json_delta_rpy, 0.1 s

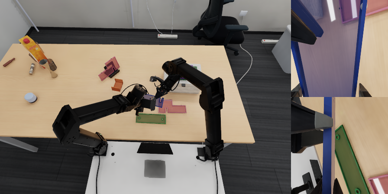R 273 0 122, -45 59 -67, 60 -36 -72, 8. L 279 70 104, 60 -35 -72, -73 13 -67, 58. Camera -189 31 905, 51 3 -86, 4 -100 -2

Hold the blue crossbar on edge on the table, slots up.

{"right": {"grip": 0.00}, "left": {"grip": 0.27}}
